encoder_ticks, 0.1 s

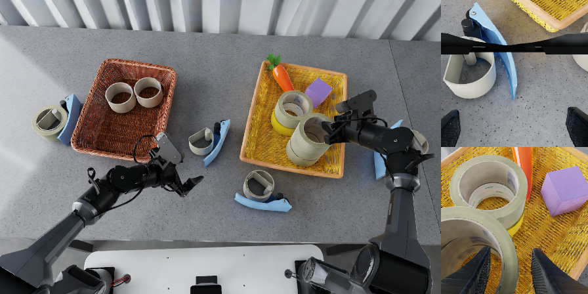R joints -23 84 -67 36 53 -64, 372 -341 160, 63 28 -72, 41 -91 0, 34. L joints -29 83 -45 -61 25 73, 285 46 93, 43 -62 -65, -81 -59 2, 94. Camera -2 -1 868, 40 -5 -92, -4 -100 4
1787,3004,1280,2462,2648,1322,34,1721,2996,1531,1350,2335,2879,94

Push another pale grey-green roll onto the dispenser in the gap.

1787,3004,1280,2462,2648,1322,32,1721,2996,1531,1347,2335,2880,91
